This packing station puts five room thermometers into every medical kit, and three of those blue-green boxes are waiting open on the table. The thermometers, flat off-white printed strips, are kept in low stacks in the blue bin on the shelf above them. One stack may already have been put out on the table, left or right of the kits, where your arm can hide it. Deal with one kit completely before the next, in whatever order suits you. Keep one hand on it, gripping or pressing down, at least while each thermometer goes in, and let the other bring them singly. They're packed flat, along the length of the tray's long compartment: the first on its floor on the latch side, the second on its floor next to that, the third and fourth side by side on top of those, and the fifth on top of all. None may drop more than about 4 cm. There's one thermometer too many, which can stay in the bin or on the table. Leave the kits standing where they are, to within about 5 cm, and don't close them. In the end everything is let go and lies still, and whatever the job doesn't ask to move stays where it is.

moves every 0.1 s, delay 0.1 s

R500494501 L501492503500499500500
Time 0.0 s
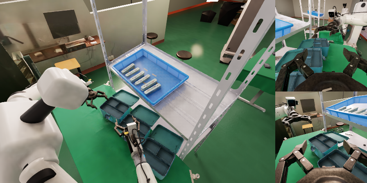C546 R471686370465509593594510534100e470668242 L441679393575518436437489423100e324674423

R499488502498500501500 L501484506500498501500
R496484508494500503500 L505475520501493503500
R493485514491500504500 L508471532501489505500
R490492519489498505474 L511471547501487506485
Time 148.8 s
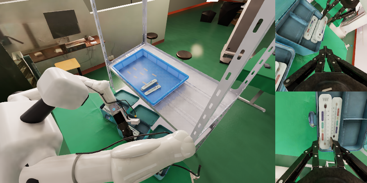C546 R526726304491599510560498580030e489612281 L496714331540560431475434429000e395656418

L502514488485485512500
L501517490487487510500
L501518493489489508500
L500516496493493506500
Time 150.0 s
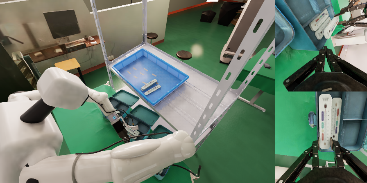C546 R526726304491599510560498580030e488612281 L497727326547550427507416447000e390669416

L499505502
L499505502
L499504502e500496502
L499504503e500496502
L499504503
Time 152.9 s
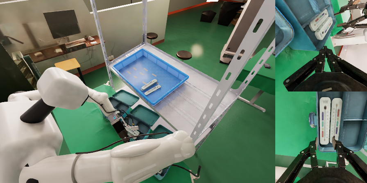C546 R525725304490599510560498580043e488611282 L497727325547549427507415447000e391668416

R497467505 L500496506502499501500
R492466509 L501489510
R490488510 L507475523506498499514
R491511509 L510462530508496499508
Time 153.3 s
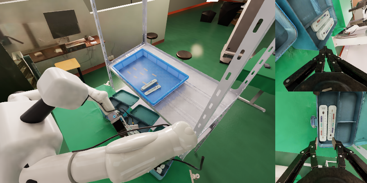C546 R524714306490599511561497579043e486605283 L496726327547552428509417445000e391666417

R494516503 L517451540512497497514
R500510500 L518450546514496498509
R502505498 L517449547514495499516
R501502498 L515450546515495499512
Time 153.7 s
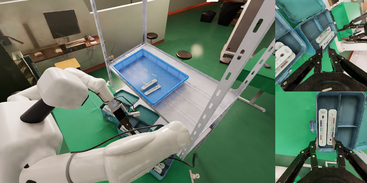C546 R521718308490599511560497580043e486604281 L502709346551564442515427433018e393641423

R501500498 L515452546515493498517
R501500498 L515453544515493497512
L514456543515493496514
L515456544515492496509
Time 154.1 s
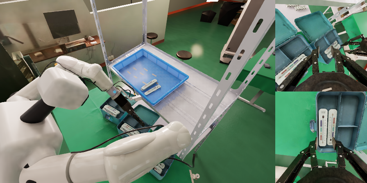C546 R521718308490599510560497580043e486604281 L507691367558573463523442421037e393619421

Re499498505 L514458544515492496505
Re499498506 L514459544515492495500
R501499502 L513462546515493496500
L513464548515493497500
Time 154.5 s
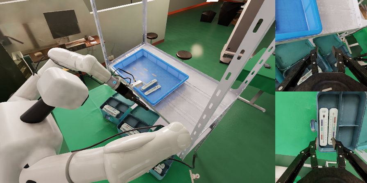C546 R521718308490599510561498580043e485603281 L513675388565575488531459414044e392604416

L511469550514493497500
L508475551514493498500
L504486555514493500500
L501496556513493501500
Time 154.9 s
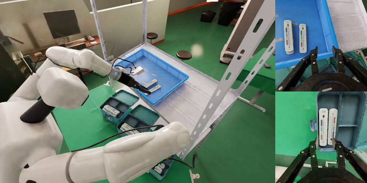C546 R521718308490599510560498580043e485603282 L517664408569572509539474412044e393600413

L496509555513492501500
L492516552513492500500
L491526539512495500500
L492528530509497500500
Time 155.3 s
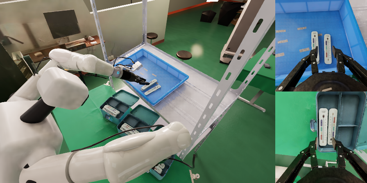C546 R521718308491599510560497580043e485603282 L515666436567566534551492414044e394606415

L495525514505499501500
L498519503e503524508
L500511496e502519506
L498510495
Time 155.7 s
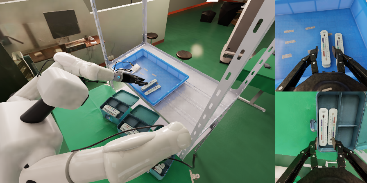C546 R521718308491599510560497580043e485603282 L514672443566563541554499416044e395612418

L500503494
L501501493
L501501494
L501501494
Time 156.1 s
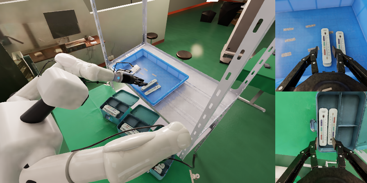C546 R521718308491599510560497580043e485603282 L513675443565564541554498416044e395615418

L501501495
L500501497
hold
hold
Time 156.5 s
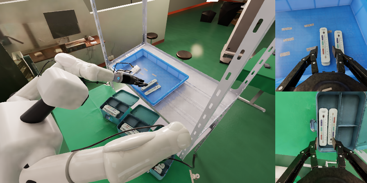C546 R521718308491599510560497580043e485603282 L513675442566564540553498415044e395614418

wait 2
L502502501
L504505502
L505510504500502500500
L507513503e502519505
L505514507500501501500e503520504
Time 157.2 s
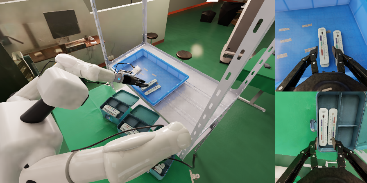C546 R521718308491599510560497580043e485603282 L515677442567564538551498414044e395616419

L504515505
L504511502
L503507500
L502505500
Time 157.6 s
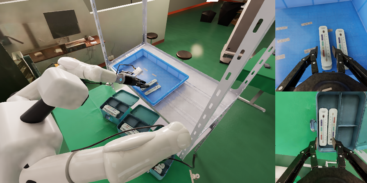C546 R521718308491599510560497580043e485603282 L517681444566564538551498414044e396622420

L501503500
Le500507502
Le500507502
L500503499500500500477
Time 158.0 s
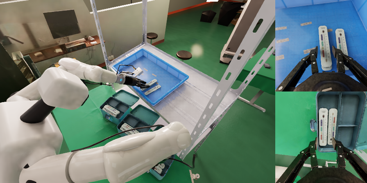C546 R521718308491599510560497580043e485603282 L517682445567564538551498414044e396623420

L500502499500501500477
L500500499500501500485
L499500502500500500491
L499500501500500500491
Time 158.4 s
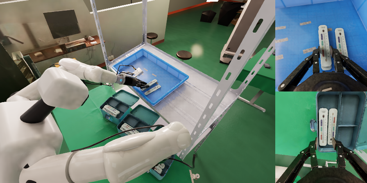C546 R521718308491599510560497580043e485603282 L517682444567564538550499413031e396624420

L500500501500500500491
L499492499500501500490
L497483497500502500490
L495468490500508501490
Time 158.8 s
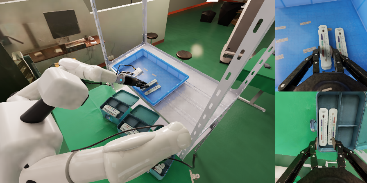C546 R521718308491599510560497580043e485603282 L517681444567565537549499413031e395622421

L493459483500513501490
L488457471499515502490
L483465459498517504490
R500495501 L480474451497519504490
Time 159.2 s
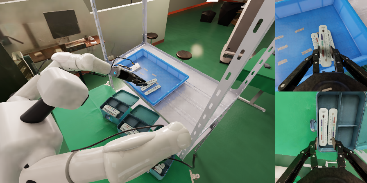C546 R521718308491599510560497580043e485603282 L513669436569567525533501406031e388615423

R499490501 L477482451497519504490
R495482506500501501500 L475494451497519505490
R491477509 L476501449497519505490
R488473516500503501500 L476513451497519505490
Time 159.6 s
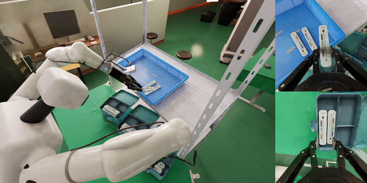C546 R521714309490599510561498579043e485601283 L505662414568573502504500400031e381609426

R485471519500504502500 L477520452497520504490
R483472521500503502500 L478530455497520503490
R482473522500504502500 L479534457496520503490
R480477525501504501500 L481540458496520502490
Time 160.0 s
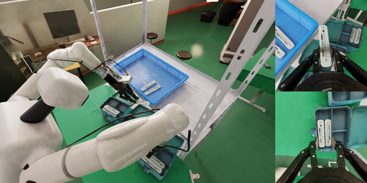C546 R514701317488599511566500575043e481595288 L494672391560577478469497405030e379617429

R479481528501503501500 L483542459497519501490
R476490529500502502500e491489513 L485546458498518501490
R475498530500503502500 L488546456498517500490
R481509523 L494547453499517499490
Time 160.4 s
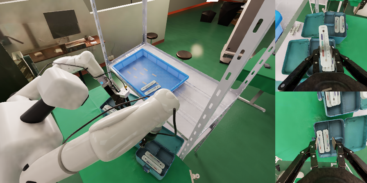C546 R505695328487598512571501571043e478590293 L488689375551577461444495417030e381631431

R487516516501501501500 L498547452500516498490
R493515507 L505539456500513499490
R497510502 L509531461501511499490
R499506500 L511516471500507499490
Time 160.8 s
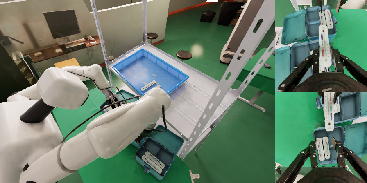C546 R501700334486598513572501570043e477589294 L488707358543576452428497431030e387643427

R499503499 L509509479500503500490
L506503490
L502500495
hold
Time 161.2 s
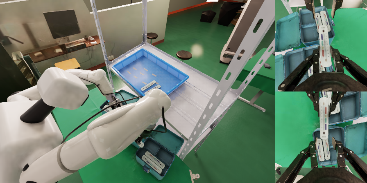C546 R501701334486598513572501570043e477589293 L490710351541576450425497434030e393645423

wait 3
R499504501
R498507502
R497513503
R498517504500499500500
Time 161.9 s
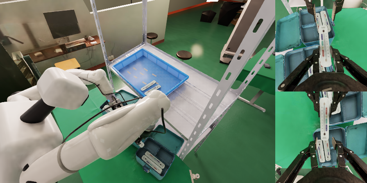C546 R500703334486598513572501570043e477590293 L490710351541576450425497434030e393645423

R497519503
R497519503
R498517503
R499514502500499500500
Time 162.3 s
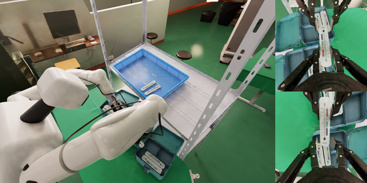C546 R499711336486598513571501570043e478592294 L491710351541576450425498434030e393645423

R499510501
R499508501
R500504500
R500502500
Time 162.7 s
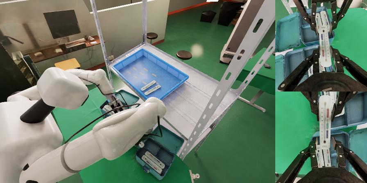C546 R498715337486598513571501571043e479593294 L491710351541576450425498434030e393645423

hold
hold
R500500500500500500477
R500500500500500500477
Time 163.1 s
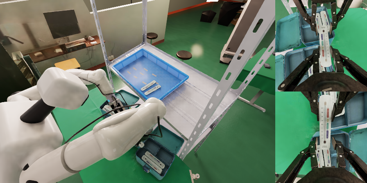C546 R499715337486598513571501571040e479594294 L491710351541576450425498434030e393645423

R500500500500500500485
R500500500500500500491
R500500500500500500491
R500500500500500500491
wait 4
L500500500500500500515
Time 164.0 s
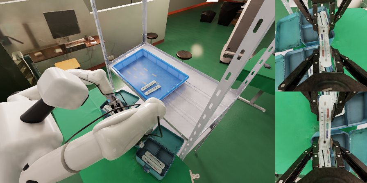C546 R499715337486598513571501571030e479594294 L491710351541576450425498434030e393645423

L500500500500500500515
L500501500500500500511
hold
hold
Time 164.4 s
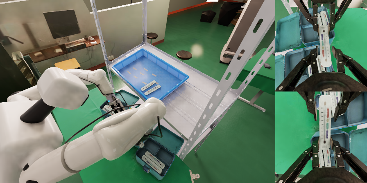C546 R499715337486598513571501571030e479594294 L491710351541576450425498434043e393645423

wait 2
L500497500
L500493500
R507501493499499500490 L500491500
R514502486 L500491500
R528502475499498497490 L504495494498499501500
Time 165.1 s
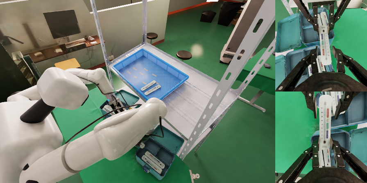C546 R500716335485598512570501572030e480595294 L491708351541576450425498434044e393644423

R539502466498496495490 L509498489496498502500
R550501459496496494490 L509500483492494506490
R556501456496495494490 L508500480489490509490e509498493
R548511462497496494490 L506502479486489511480e507500494
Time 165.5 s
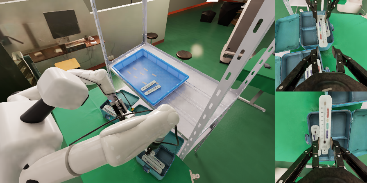C546 R518716321492599508564499577030e483600292 L493708347540575447430487430038e396645420

R536521471497498495490 L506502481485487512485
R519521484498498498490 L505504481484486512480
R508517493 L503506479484487512486
R502509499 L502510481484486513484
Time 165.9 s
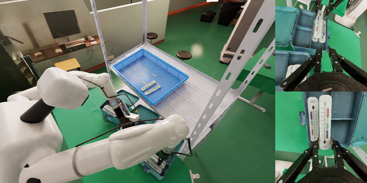C546 R531723311497600504560499580030e487609292 L496709340539569438449460424014e398647418

R501502501 L501510481484486512490
Re500497496 L499511482484487512500
L499513486484487513500
L499515487484486513500
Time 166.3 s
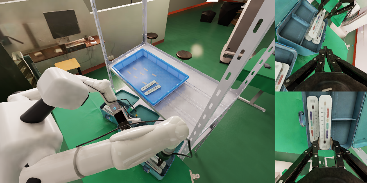C546 R531724311497600504560498580030e487611292 L496713332540560431475435428000e396655417

L499516488484486513500
L498518491487488510500
L499518493489490509500
L499517496493494506500
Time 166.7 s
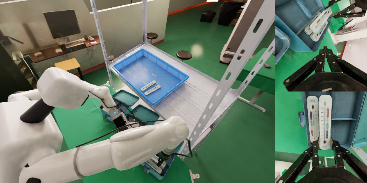C546 R531724311497600504560498580030e487611292 L496719328543553427498420440000e393662417

L500514498496496503500
L500510499498498501500
L499508501e500500500
L501506503e501498501
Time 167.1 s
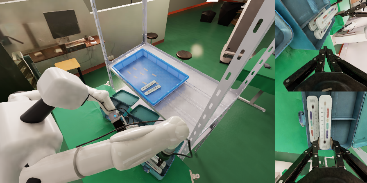C546 R531724311497600504560498580030e487611292 L496726326544550426505416446000e391668415

L502504504
L501504503
L500505503
L500505503
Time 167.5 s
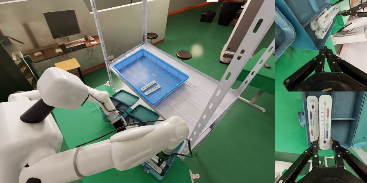C546 R531724311497600505560498580030e487611292 L496727326545550426505416446000e391668416

L500505503
L500505503
L499505504
L499505504
L499504504
L499504504
L499504503
L499504503
L499504503
L499504503
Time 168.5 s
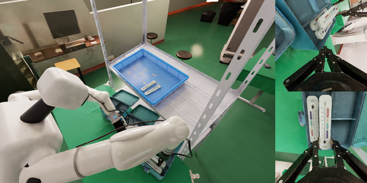C546 R531724311497600505560498580030e487611292 L496727326545550426505415447000e391668415

L499504503
L499504503
R500503500 L499504503
R499506500 L499504503
R499510500 L499504503
R500511499 L499504503
R501509499 L499504503
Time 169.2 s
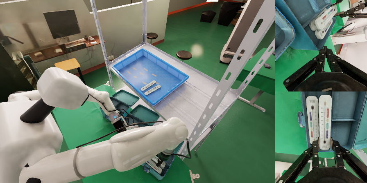C546 R531727311497600505560498580030e487611291 L496727326545550426505415447000e391668415

R500507499 L499504503
R501503500500500499515 L499504503
R500501500500500500515 L499504503
R501500499500500500511 L499504503
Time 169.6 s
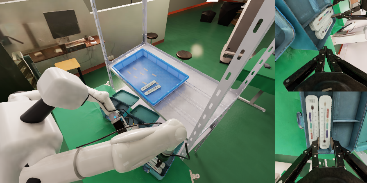C546 R530729311497600505561498580037e488612291 L496727326545550426505415447000e391668415

L499504503
L499504503
L499504503
L499504503
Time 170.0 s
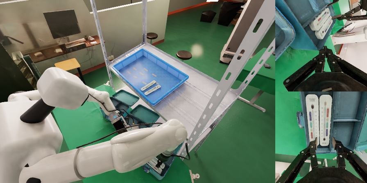C546 R530729311497600505560498580043e488612291 L496727326545550426505415447000e391668415

R501494500 L499504503
R500489500 L499504503
R499479502 L499504503
R497471503 L499504503
R491467508 L500496507
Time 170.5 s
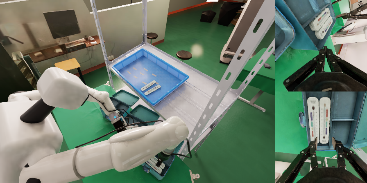C546 R530724311497600505561498579043e487610291 L496727326545550426505415447000e391668415

R485468512 L500487511502499500500
R484490511 L502471523507498500514e500459520
R486511509 L504457531510497499509e501442523
R492516502 L510444544513496498516
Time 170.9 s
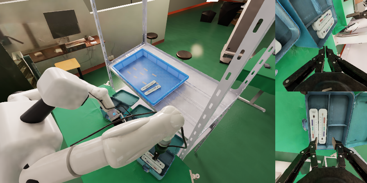C546 R524715316497600505561498579043e484601291 L495721332545555430509419442006e391658420

R499511499 L508444551515497499510
R501506497 L509443554516496499518
R500503497 L507447552516494499513
R500501498 L507450553517494498519
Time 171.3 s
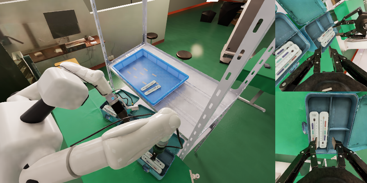C546 R523719317497600505560498580043e484601290 L498701353549568446515432428025e391631425

R500501498 L508452554517493498513
R500501498 L509456555517491497511
R501501498 L509459554517491496505
L509463555517492496500
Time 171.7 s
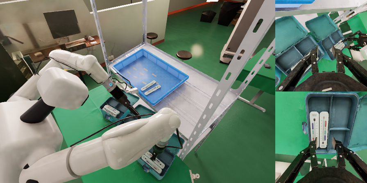C546 R523719317497600505560498580043e484601290 L501684377556577471525451417043e387609422

L511466556517492496500
L512471558516491495500
L512475558516492495500e499487492
L513481559517492495500e503495495
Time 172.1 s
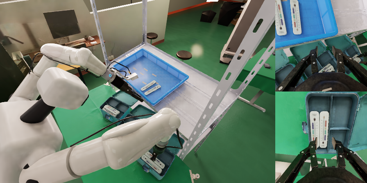C546 R523719317497600505561498580043e484601290 L505672403563578498535470411044e385598417

L514485559516492495500
L513496558516493497500
L515502559516492497500
L513516544514494497500
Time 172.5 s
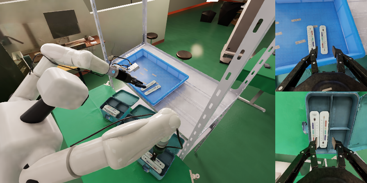C546 R523719317497600505561498580043e484601290 L510667431566571525546488412044e387599416

L512524530511497498500e516532506
L507525511506500499500e512534510
L502523502
L501512497
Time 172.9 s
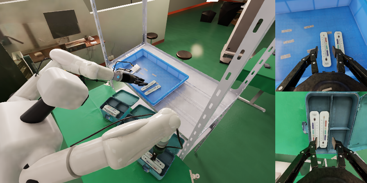C546 R523719317497600505561498580043e484601290 L513675443567564538551498414044e392608418

L501503496e502506501
L501500495e502504500
L501500495
L501500495
